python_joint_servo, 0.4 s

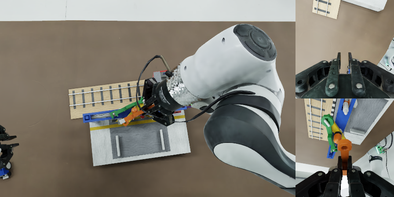R joints 149 -45 -94 -86 -17 104 116, 508 15 303, -20 47 -86, -91 -41 -1, 11. L joints 89 65 -127 -125 49 78 21, 418 403 263, 0 1 -100, -92 -39 -1, 20. Camera 454 15 873, 15 -1 -99, 0 -100 1
right.servo_j([2.594, -0.788, -1.640, -1.505, -0.293, 1.819, 2.026])
right.gripper.move(0.011)
left.servo_j([1.553, 1.141, -2.218, -2.184, 0.848, 1.358, 0.373])
left.gripper.move(0.020)

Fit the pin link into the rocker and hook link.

right.servo_j([2.593, -0.793, -1.646, -1.508, -0.284, 1.819, 2.019])
right.gripper.move(0.001)
